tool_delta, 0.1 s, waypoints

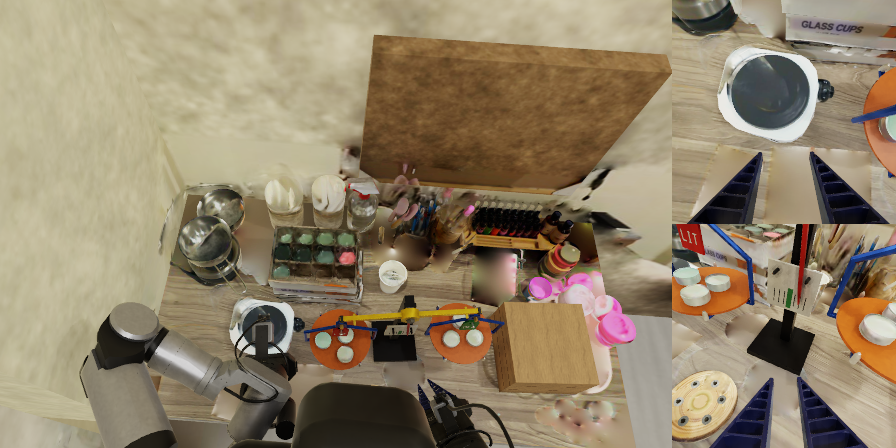R 232 1179 223, -35 42 84, 89 -14 43, 24. L -121 1170 289, -4 82 58, 100 0 7, 46. Camera 1301, 2 88 48, 100 -2 0

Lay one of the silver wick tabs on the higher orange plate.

R485473508511492501499 L499499500500500500501
